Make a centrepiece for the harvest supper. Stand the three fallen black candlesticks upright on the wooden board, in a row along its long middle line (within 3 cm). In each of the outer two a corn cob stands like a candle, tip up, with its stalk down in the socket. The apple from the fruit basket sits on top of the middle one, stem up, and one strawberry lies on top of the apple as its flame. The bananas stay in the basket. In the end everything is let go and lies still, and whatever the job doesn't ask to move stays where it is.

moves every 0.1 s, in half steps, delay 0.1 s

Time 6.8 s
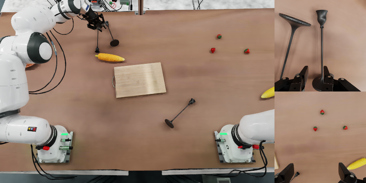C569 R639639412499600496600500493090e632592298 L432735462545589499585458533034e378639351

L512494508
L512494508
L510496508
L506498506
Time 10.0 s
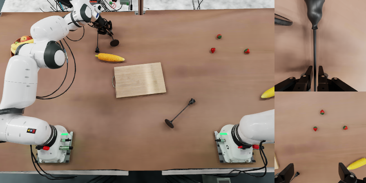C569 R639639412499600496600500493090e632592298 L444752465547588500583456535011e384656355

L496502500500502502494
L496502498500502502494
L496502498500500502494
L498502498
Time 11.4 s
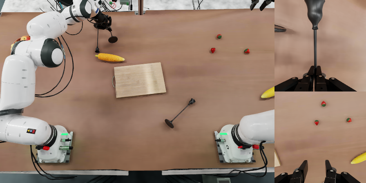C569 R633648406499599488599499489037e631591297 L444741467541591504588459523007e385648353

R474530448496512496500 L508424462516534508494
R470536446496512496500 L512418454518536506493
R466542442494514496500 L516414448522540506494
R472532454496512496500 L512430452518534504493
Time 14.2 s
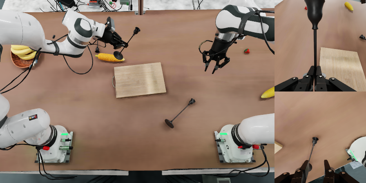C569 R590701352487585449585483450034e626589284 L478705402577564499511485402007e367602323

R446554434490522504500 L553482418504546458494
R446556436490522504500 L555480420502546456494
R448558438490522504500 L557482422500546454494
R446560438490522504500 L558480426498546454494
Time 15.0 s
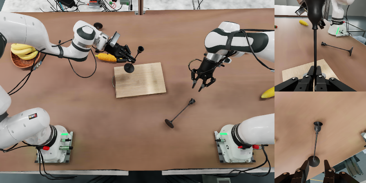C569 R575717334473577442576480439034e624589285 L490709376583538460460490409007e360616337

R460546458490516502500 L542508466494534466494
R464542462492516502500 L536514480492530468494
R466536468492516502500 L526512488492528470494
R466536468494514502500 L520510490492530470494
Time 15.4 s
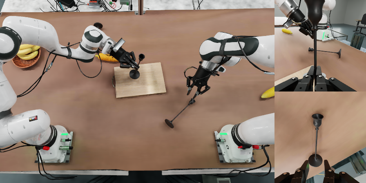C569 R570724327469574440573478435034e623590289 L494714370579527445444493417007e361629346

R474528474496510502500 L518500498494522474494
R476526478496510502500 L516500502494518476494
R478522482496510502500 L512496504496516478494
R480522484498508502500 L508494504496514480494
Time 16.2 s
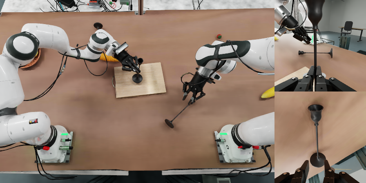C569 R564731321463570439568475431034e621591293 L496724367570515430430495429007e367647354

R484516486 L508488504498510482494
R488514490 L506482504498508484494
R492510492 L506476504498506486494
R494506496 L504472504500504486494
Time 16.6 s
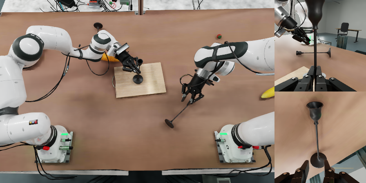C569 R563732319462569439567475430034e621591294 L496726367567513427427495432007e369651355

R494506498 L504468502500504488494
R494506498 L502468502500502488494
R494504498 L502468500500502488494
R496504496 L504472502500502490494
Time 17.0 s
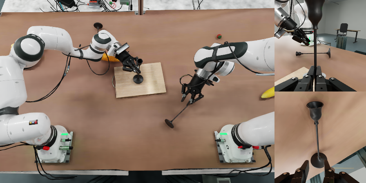C569 R562733319461569439566475429034e620591294 L496726368567512426426497433007e370652356

R498504496 L506476502498500492494
L506482502498498494494
L506488502
L506492500
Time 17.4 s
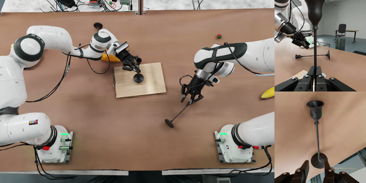C569 R562733319461569440566476429034e620591294 L496723368566510425425500434007e370652356

L504496500
hold
hold
hold
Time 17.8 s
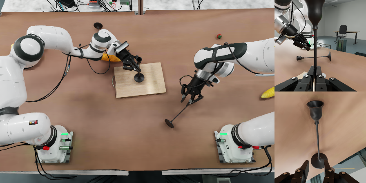C569 R562733319461569440566476429034e620591294 L497722368567509426426500433007e370652356

L498504498
L498504498
L498504498
hold
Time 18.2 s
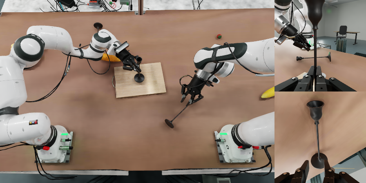C569 R562733319461569440566476429034e620591294 L497722368567508426426499433007e370652356

hold
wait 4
R498524488 L498506504
R496552474 L496514504
R496572464 L496518506
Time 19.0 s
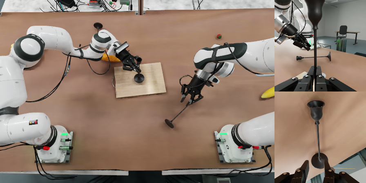C569 R561734319460570440566477429034e620591295 L497723368567508426426499433007e370652356

R496586456 L496522504
R496592456 L500524504
R494584462 L502524504
R494574468 L504522504
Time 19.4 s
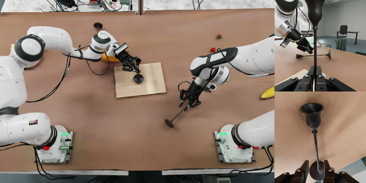C569 R561745313460570441566477428034e617594301 L496725368567508426426499433007e370653356

R494548480 L504518506
R494528490 L506512506
R492512500 L506508508
R490504504 L506506508
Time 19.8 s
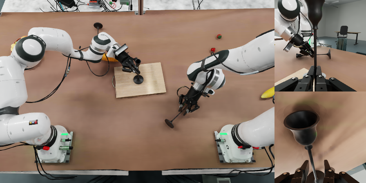C569 R561752309461570440566476429034e614597308 L495727368568508427426499432007e370654356

R490502504 L506506508
R490502504 L506506506
R492502502498500502466 L506506504502502500540
R494502500498500502466 L504506502502504500540
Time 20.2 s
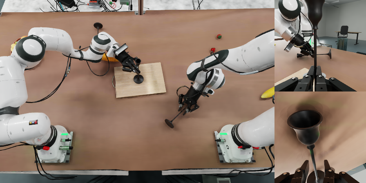C569 R561752310461570440566476429034e614597308 L496727369568508427427499432007e370655356

R496504498498500502466 L500506498502504500540
R498502498498500502481 L496506498500504502529
R500502498498500500493 L492506496500504502515
R500502498498500500493 L490504496
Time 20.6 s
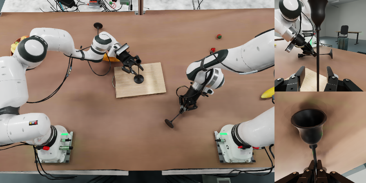C569 R560752310460570440566476429007e614597308 L497727369568508427427500432048e371656356

R500502498498500500493 L492502498
L494500498
hold
hold
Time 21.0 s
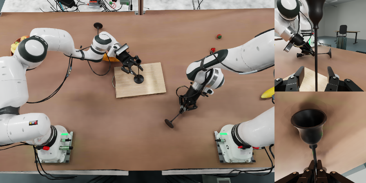C569 R560752310460569440566476429007e614597308 L496728369567508426426500433050e371656356

hold
hold
R504502498
R502488500 L478490520
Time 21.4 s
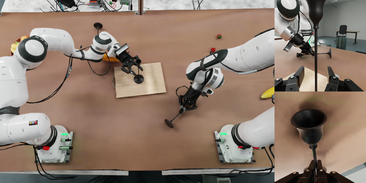C569 R560752310460569440566476429007e614598309 L496728369567508426426500433050e371656356

R502474502 L460482542502498500500
R502466502 L448480554
R502454504504498496493 L434478560504488506534
R504442506508494494493 L428478560508482510534
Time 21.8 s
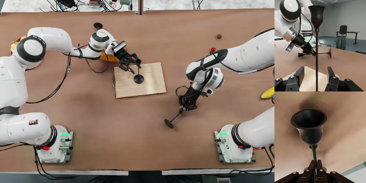C569 R559751310460568439566476429007e614597308 L492726374567508427426500432051e369656356

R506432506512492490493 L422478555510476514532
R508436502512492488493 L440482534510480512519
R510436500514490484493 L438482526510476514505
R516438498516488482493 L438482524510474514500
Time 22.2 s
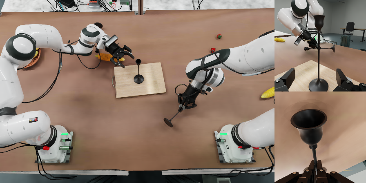C569 R557747312462571440568478430007e615595304 L481724384573513433432499426085e361650355

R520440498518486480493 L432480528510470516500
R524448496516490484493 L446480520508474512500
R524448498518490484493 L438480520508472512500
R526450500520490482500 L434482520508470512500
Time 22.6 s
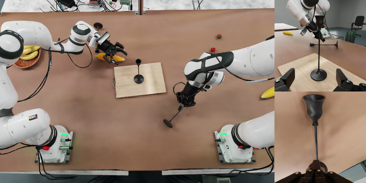C569 R556742313468576443571479433000e616592296 L471723389578521441440498420085e353641351

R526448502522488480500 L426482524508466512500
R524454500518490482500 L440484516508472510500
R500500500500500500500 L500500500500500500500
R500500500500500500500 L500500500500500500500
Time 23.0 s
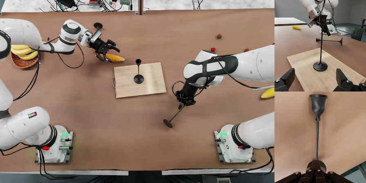C569 R555737313474580446574481436000e617591290 L460721393583527451450496414085e347634346

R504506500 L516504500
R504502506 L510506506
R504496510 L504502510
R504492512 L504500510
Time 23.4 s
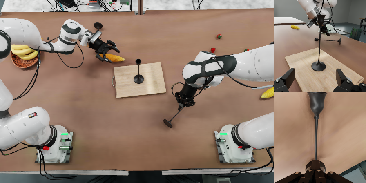C569 R555739312475579444574479436000e617591291 L461721392582527449448495415085e348633346

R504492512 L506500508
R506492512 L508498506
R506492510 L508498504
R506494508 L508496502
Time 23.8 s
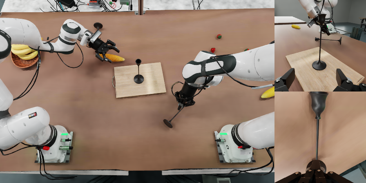C569 R555738313474579445574479436000e616591291 L461722393582528450449495414085e348633346

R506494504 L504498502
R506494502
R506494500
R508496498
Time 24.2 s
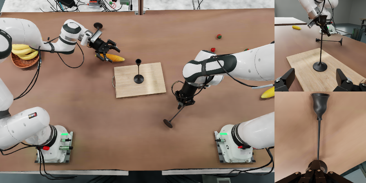C569 R555738314474580446574480435000e617591291 L461721393582527450449496414085e349633346

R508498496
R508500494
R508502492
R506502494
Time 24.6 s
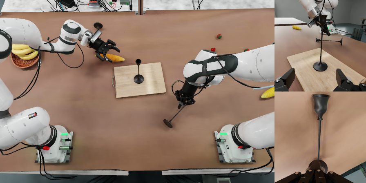C569 R555737314473580446574481435000e617591290 L461721393582527450449496414085e349633346

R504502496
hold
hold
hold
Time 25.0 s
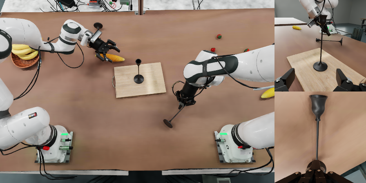C569 R556738313474580446574481436000e617591289 L461721393582527450449496414085e349633346

hold
R502514496502506506534
R508528494504512514534
R508542492506516518534
R512550494508516520522
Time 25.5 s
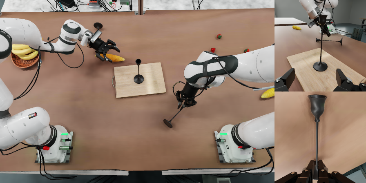C569 R556739313471580447573483434018e617591289 L461721393582527450449496414085e349633346

R510554498506512514509
R506554502502508510500
R500554504500506506500
R496554506498506506500
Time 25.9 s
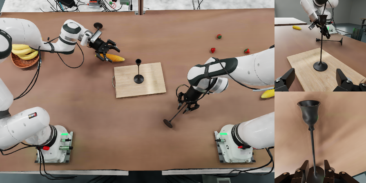C569 R559745311464580452571490431034e617591291 L461721394583527450449496414085e349633346

R494552506498506504500
R492548506496506504500
R488536508496506504500
R484526512498506504500
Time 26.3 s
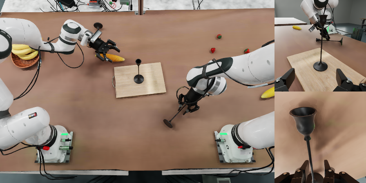C569 R560750310464580452571490431034e615592296 L461721394583527450449496414085e349633346

R482520514498504506500
R482516514500504506500
R484516514498504506500
R484516512498506504500
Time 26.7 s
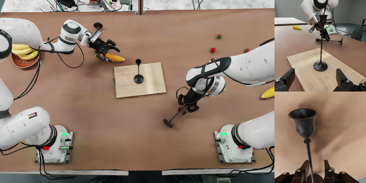C569 R560751310464580451571490431034e614593298 L461721394583527450449496414085e349633346

R488516510498504504466
R492514506498504502466
R496510504498502502466
R498504502500500500481
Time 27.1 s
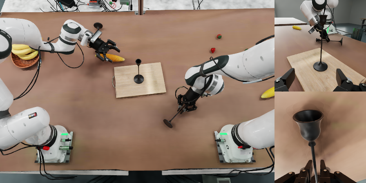C569 R559752312462579452570491429019e613594300 L461721393583527450449496414085e349633346

R500494500500500500493
R502494500502500500493
R502494500502500500493
R502494500
R502494498
R502494498
R502494498
R502472500 L472498510502490506500
R500452500502498498493 L444496518506482510500
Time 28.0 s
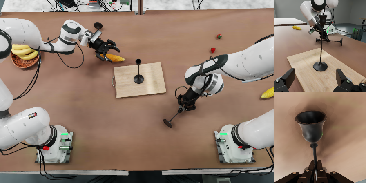C569 R558753312461578452570491429007e613595301 L461721394583527451450496414085e348632346

R500438502 L426492522506478512500
R502428498508494490493 L408488521508474516500
R508424496514488482493 L402486519508474518500
R512424490520486476493 L402486517508472520500
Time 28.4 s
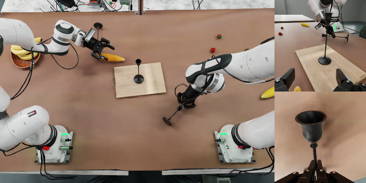C569 R557748315461580453570493429007e615593296 L452721399587531462461496408085e343628341

R512438482516488478493 L426488508506480518500
R514442484518488478493 L428488508506480518500
R516444490520486478493 L426488514506478518500
R516442496522486476493 L418488521506474520500
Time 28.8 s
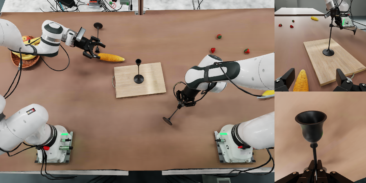C569 R555740316470586459574494433007e618589283 L439720402588539474473496404085e340619333

R514452496516490480493 L432488514506480516500
R510452500518490480493 L428486514504478518500
R508452506520488478493 L424484518504476518500
R504448512524486476493 L416484525504474520500
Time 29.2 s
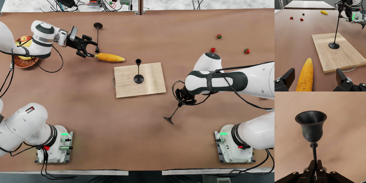C569 R555734317479592466578495438007e621589274 L428720405588546486486496401085e340612327

R500454510520490480493 L432484518504480516500
R494454516520490480493 L430482518502478516500
R494456522522490480493 L426482522500476518500
R492454530526490478493 L416482527500472520500
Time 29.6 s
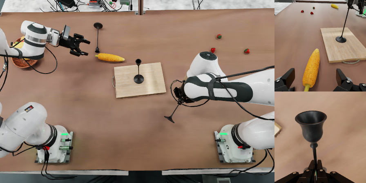C569 R554730319487596474582495442007e622589268 L418719409586551496497497400085e341607321

R496462526520492482493 L432482520498478516500
R494462532522492482493 L428480520496478518500
R496464538524492482493 L424478524496476518500
R492462546528490480493 L414478531496470520500
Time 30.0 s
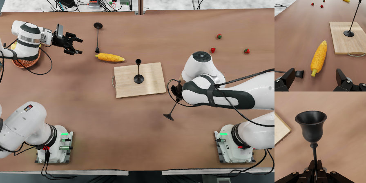C569 R551725323496599485585496448007e622589265 L405719412581558507510498401085e343602316

R494468536524494482493 L434476524496476516500
R490470540526494484493 L430476522494476516500
R490472546528492482493 L426476524494474516500
R486472554532490482493 L416476531494470516500
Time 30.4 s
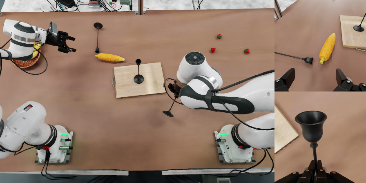C569 R549722327502600493588495452007e621589264 L395718416575564515521498402085e346600312

R486476546526494486493 L434476524494476512500
R482480546526494488493 L432474524494476512500
R478482550528492488493 L428474528492474514500
R474484558532490488493 L416474533492470516500
